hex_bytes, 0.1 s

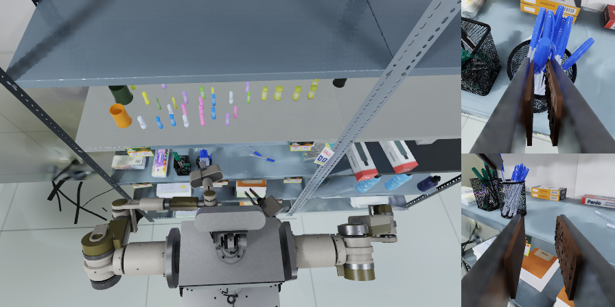R 93 1271 456, -61 9 79, 79 0 61, 23. L -133 1220 584, -18 63 75, 95 -9 30, 7. Camera 1361, 0 88 47, 100 0 0

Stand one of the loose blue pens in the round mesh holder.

800800800800800800BFF7E07EC8298007F8801FFF
